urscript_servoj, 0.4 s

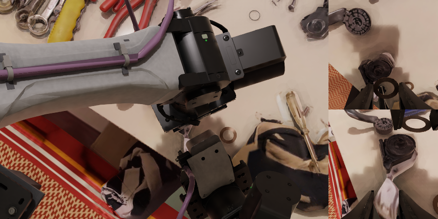R joints 13 88 5 36 -38 -33, 214 -52 15, 39 73 -57, 88 -47 0, 25. L joints -40 107 75 -56 0 -98, 265 -11 68, 3 -3 -100, 85 -52 4, 25. Camera 131 -56 784, 15 10 -98, 54 -84 0
servoj([0.2238, 1.5314, 0.0932, 0.6325, -0.6694, -0.5746]) # right
rq_move(183) # right
servoj([-0.6964, 1.8655, 1.3055, -0.9752, 0.0056, -1.7139]) # left
rq_move(183) # left

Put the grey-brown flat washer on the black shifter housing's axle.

rq_move(195) # right
servoj([-0.6946, 1.8974, 1.2812, -0.9664, 0.0083, -1.7121]) # left
rq_move(194) # left
